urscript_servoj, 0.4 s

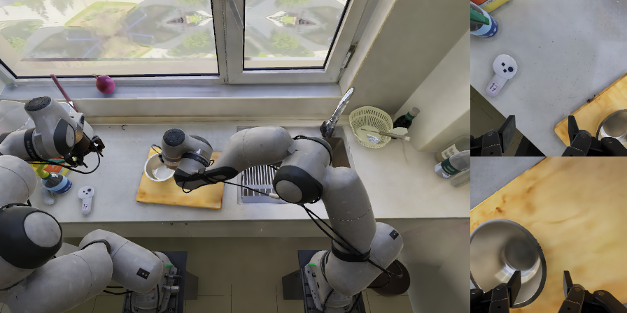R joints 36 44 26 -91 -28 143 106, 409 295 347, 13 22 -97, -52 -81 -26, 54. L joints -25 -21 54 -140 23 126 -32, 393 589 475, 1 4 -100, 70 -71 -2, 66. Camera -99 19 1387, 48 0 -88, -1 -100 0
servoj([0.6208, 0.7607, 0.4624, -1.5836, -0.4906, 2.5020, 1.8425]) # right
rq_move(99) # right
servoj([-0.4310, -0.3695, 0.9346, -2.4406, 0.4022, 2.1978, -0.5602]) # left
rq_move(66) # left

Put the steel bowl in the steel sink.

servoj([0.6661, 0.8675, 0.4208, -1.5167, -0.5254, 2.5431, 1.8646]) # right
rq_move(115) # right
rq_move(64) # left
